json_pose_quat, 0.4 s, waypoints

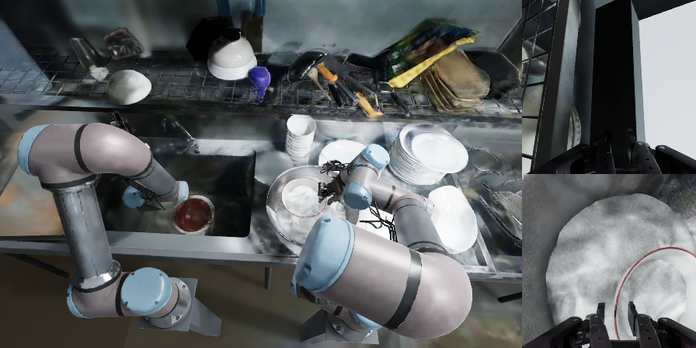R 373 -232 78, 3 29 -96, 10 95 29, 32. L 545 540 308, 44 25 86, -89 0 46, 21. Camera -131 -24 1002, 55 4 -83, 6 -100 -1
{"right": {"position": [0.373, -0.232, 0.078], "rotation": [0.008, 0.054, 0.987, 0.149], "gripper": 0.032}, "left": {"position": [0.545, 0.540, 0.308], "rotation": [0.661, 0.076, 0.253, 0.702], "gripper": 0.021}}

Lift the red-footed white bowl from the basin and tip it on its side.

{"right": {"position": [0.374, -0.229, 0.067], "gripper": 0.000}, "left": {"rotation": [0.661, 0.077, 0.254, 0.702], "gripper": 0.022}}
